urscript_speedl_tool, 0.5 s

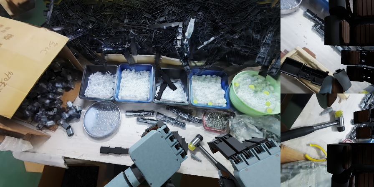R 216 425 -3, 0 100 8, -1 8 -100, 47, tips -74 -71 110, -81 -126 117, -60 -143 115, -14 -82 61, 5 -92 53. L 69 469 37, -13 95 27, 55 -16 82, 14, tips -69 83 98, -71 113 107, -44 109 99, -12 83 61, 8 92 53. Camera 534, -2 90 44, 100 2 0

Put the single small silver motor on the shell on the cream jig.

speedl(in_tool([0.008, 0.003, -0.004, 0.00, 0.00, 0.00]), a=5) # right
rq_move(165) # right
set_thumb([0.000, 0.000, 0.000]) # right
set_index([0.000, 0.000, 0.000]) # right
set_middle([0.000, 0.000, 0.000]) # right
set_ring([0.000, 0.000, 0.000]) # right
set_little([0.000, 0.000, 0.000]) # right
speedl(in_tool([-0.007, 0.007, -0.004, 0.00, 0.00, 0.01]), a=5) # left
rq_move(236) # left
set_thumb([0.000, 0.000, 0.000]) # left
set_index([0.000, 0.000, 0.000]) # left
set_middle([0.000, 0.000, 0.000]) # left
set_ring([0.000, 0.000, 0.000]) # left
set_little([0.000, 0.000, 0.000]) # left
